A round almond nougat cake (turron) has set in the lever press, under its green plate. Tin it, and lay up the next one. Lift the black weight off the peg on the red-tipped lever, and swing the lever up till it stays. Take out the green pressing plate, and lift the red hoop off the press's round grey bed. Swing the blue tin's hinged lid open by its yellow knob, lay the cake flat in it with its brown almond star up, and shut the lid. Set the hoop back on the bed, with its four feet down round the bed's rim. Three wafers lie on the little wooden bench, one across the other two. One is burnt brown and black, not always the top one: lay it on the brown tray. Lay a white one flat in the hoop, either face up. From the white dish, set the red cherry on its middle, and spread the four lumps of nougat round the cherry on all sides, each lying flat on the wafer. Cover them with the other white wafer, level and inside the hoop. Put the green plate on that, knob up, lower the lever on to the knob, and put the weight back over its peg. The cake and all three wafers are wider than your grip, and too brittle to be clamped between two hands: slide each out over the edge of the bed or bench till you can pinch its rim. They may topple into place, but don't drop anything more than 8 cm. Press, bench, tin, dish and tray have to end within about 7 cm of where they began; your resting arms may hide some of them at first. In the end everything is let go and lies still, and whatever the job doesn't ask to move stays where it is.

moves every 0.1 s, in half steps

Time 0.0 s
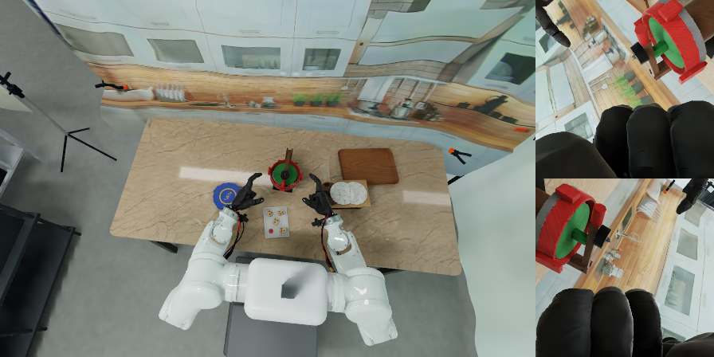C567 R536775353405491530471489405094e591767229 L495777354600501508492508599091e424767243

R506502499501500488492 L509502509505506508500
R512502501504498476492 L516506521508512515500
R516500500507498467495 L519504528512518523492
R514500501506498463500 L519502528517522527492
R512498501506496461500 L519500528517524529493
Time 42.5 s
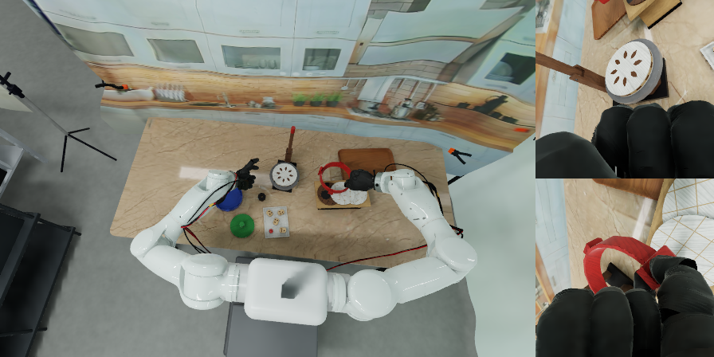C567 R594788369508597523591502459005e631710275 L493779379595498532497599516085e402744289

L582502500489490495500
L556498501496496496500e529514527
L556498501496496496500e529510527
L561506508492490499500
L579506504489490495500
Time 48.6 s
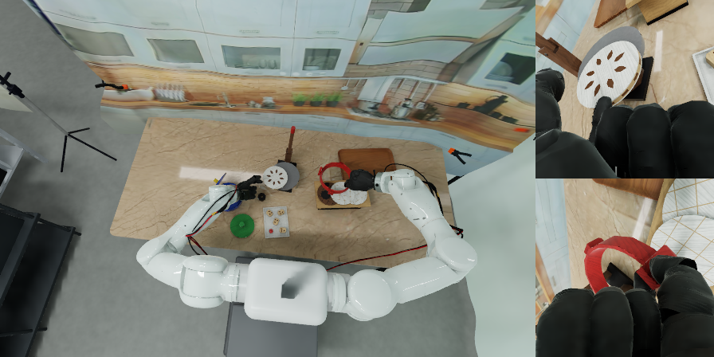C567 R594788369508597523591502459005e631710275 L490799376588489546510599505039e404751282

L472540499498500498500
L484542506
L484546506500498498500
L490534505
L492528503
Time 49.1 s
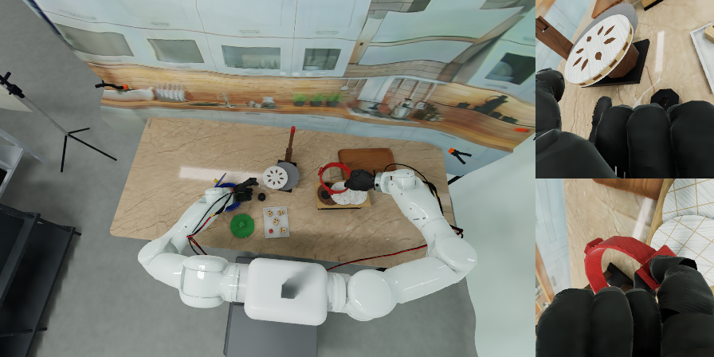C567 R594788369508597523591502459005e631710275 L486807377588487547512599506039e405752281

L496520500
L502512504
L509508507
L511508507
L511508507502500498500
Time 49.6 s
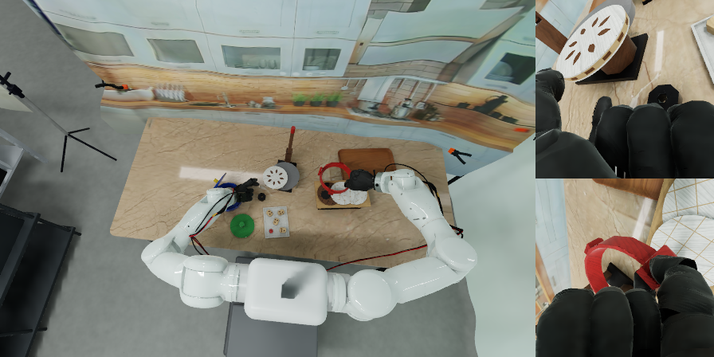C567 R594788369508597523591502459005e631710275 L487811378587487547512599506039e407754282

L511508507
L509508505
L504502502
hold
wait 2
L517498506500500500493
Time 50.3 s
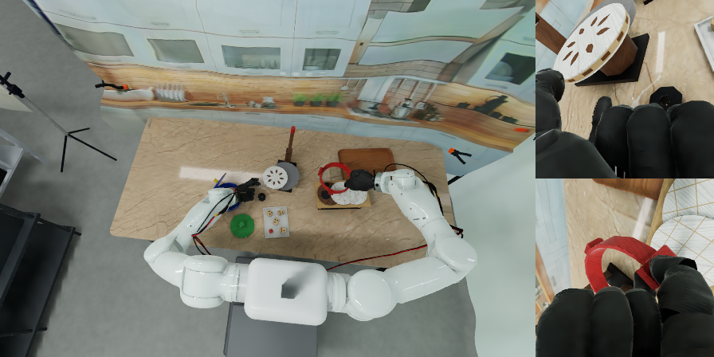C567 R594788369508597523591502459005e631710275 L489812379587486547512599506038e409755284

L531498513500500500493
L542498518500500500494
L540500520
L532500517
L521500512
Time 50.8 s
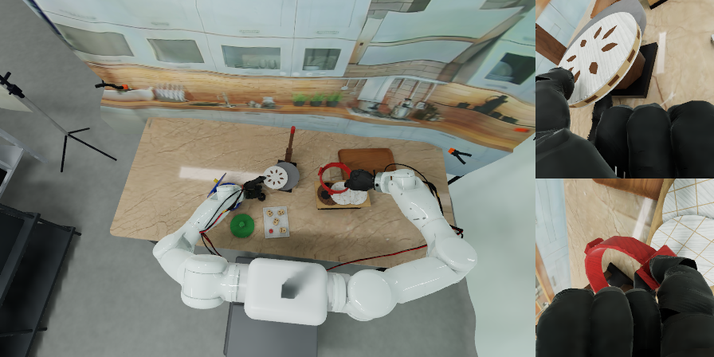C567 R594788369508597523591502459005e631710275 L496811383587486547512599506029e415758287

L509500505500500500472
L502500502500500500472
L500502500500500500494
L500502500500500500494
L500502500500500500494
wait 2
L496484498
L491468495
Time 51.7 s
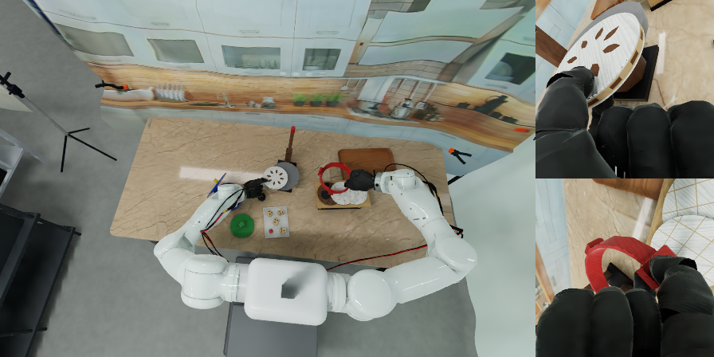C567 R594788369508597523591502459005e631710275 L497810383587486547512599506008e415758288

L490458497
L490462497
L494478499
L496492500
hold
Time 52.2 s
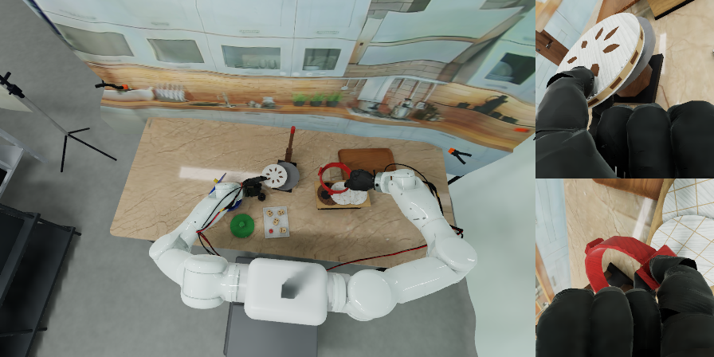C567 R594788369508597523591502459005e631710275 L496804382587486547513599506008e412756286

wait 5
L495480490496496504494
L492462479495492507494
L473466466493488509494
L454486456491486513494
L446496457491486515494
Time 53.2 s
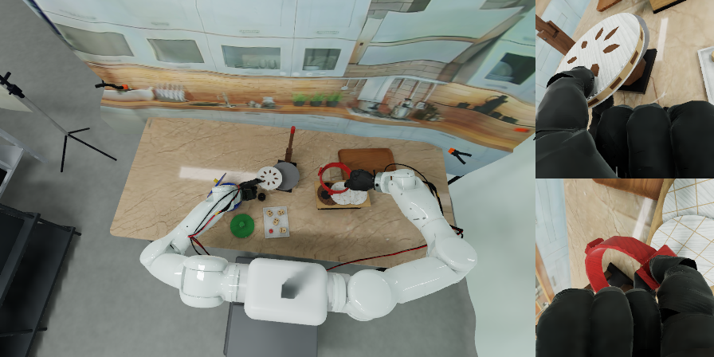C567 R594788369508597523591502459005e631710275 L489799376583497556504600500008e406753281

L442500461489486515494
L437506468489484515494
L433510470489482515494
L460508482493490509494
L460510486493492509494
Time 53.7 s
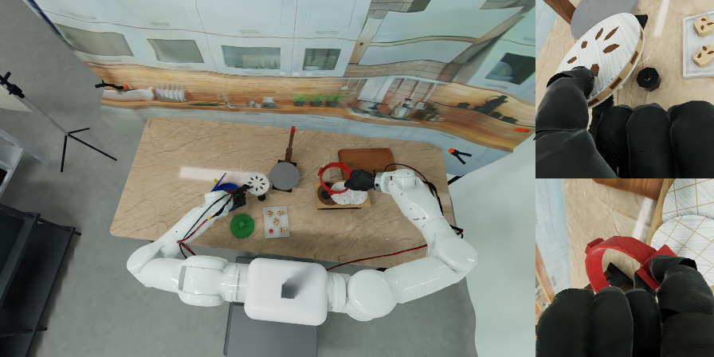C567 R594788369508597523591502459005e631710275 L475800369575511566493599491008e399747275

L444512483491486511494
L430514481489482515494
L456510486493490511494e490490485
L459512490495490509494e493492487
L444518485491486511494
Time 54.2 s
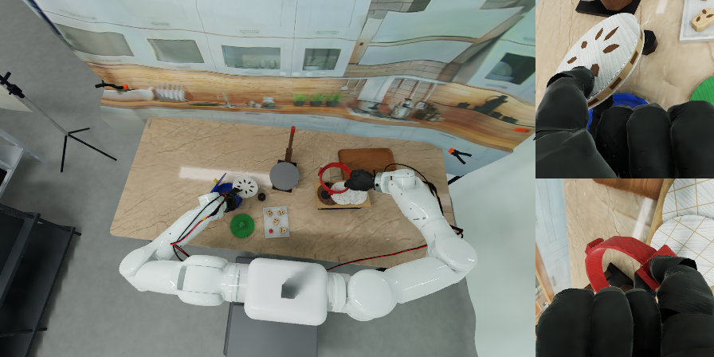C567 R594788369508597523591502459005e631710275 L464803365566521572486598483008e396743272

L430522483487484515494
L457510492493490511494
L459514496495490509494
L451522493493486511494
L445526493491486513494
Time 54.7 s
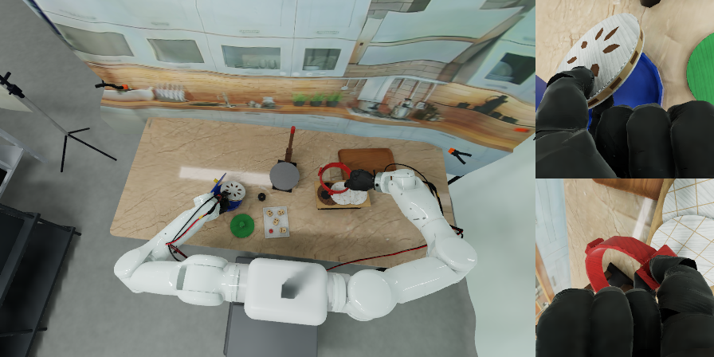C567 R594788369508597523591502459005e631710275 L449808362553535577478594473008e394740270

L461520496493490509494
L476522500496494504494
L486526501
L492526501498498502494
L494522499
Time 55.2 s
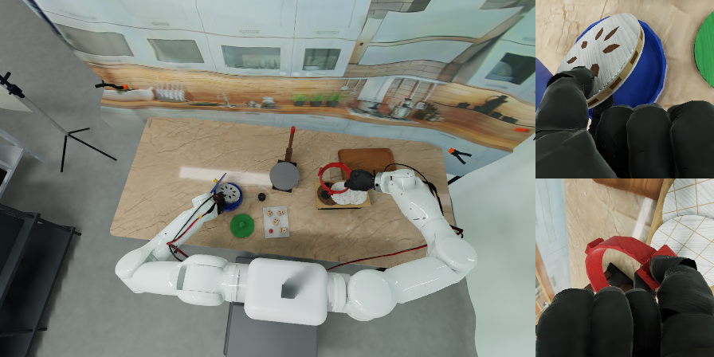C567 R594788369508597523591502459005e631710275 L444814362548539578476592469008e394741270

L498512502
L502510504
L504512504
L504516504
L504516504
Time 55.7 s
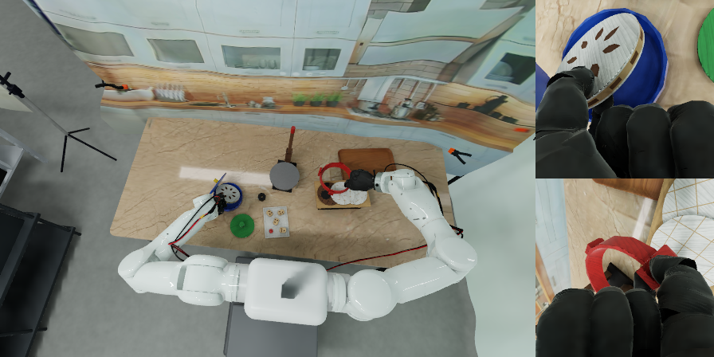C567 R594788369508597523591502459005e631710275 L444817362548540578475592469008e395743271

L504512502
L504506502
hold
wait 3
R478504502 L500500502500500500518
R454508506 L500500500500500500518
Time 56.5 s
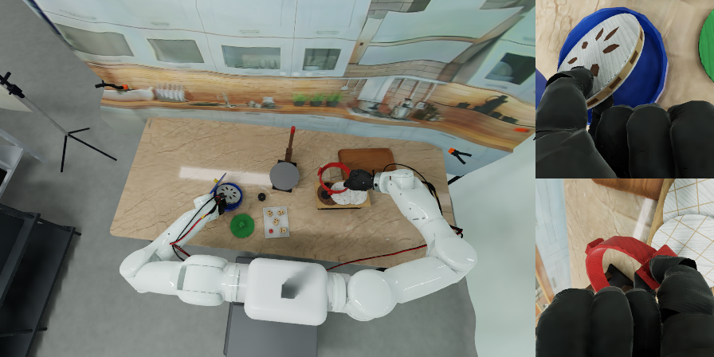C567 R592788369509597523591501458005e631711276 L444818363548540578475592469014e396744271

R430508501500494502497 L500500500500498500512
R423508493502492502497
R423508491500492502497
R421506490500492502497 L495496492
R421504490500492502497 L489492485
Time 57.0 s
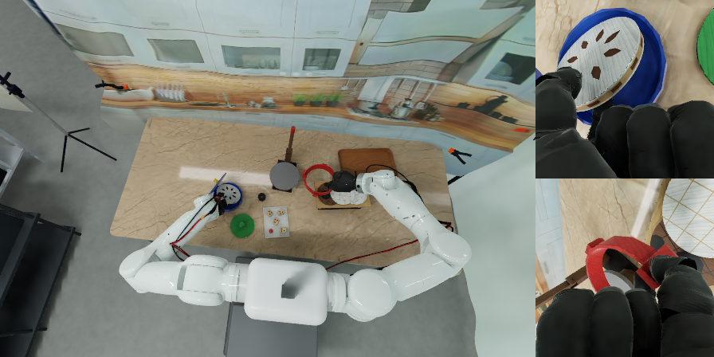C567 R574790368507597524593502462005e629712280 L444818362548539578476592468021e395743270

R421504490500492502497 L482488482
R449502493 L487492487
R448500499500494502497 L487494487
R436502508500494502497 L487492485
R418502508500492504497e479524534 L482490482
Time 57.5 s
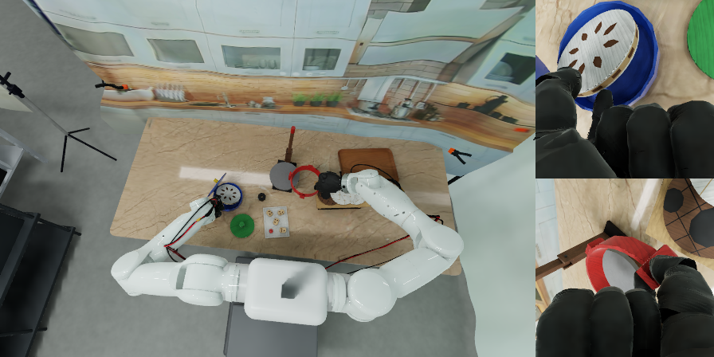C567 R559791368505597524594503467005e626714285 L441815358548539579476592469021e392737268

R446502505e486520519 L489492487
R453506515500496502497 L489486487500502498500
R447510529500494500497 L487476485
R433508537500492502497 L480470484500500498500
R456506524 L487482487
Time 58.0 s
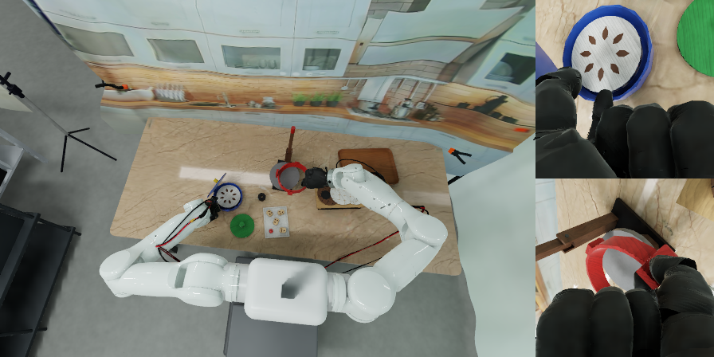C567 R546793374503597525596504471005e619718295 L438811355549538578478592469021e388728267

R470510527 L491492493502504500500
R475516533500496502497 L495496494
R471514533 L494496497502504500500
R477514528 L496496498
R482512522500498500498 L496498498
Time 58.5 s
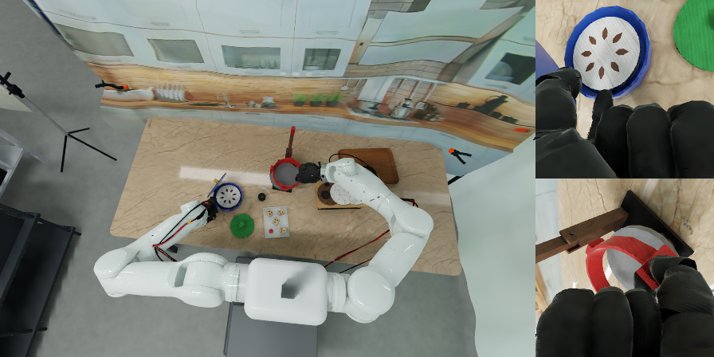C567 R540796381502597525596505473005e613721301 L437809354552537577478593471021e387723267

R487508513
R493510509 L498498498502502500500
R495514507 L498496498504504500500
R494516505500498500498 L496496498
R494514505 L498496498502504500500
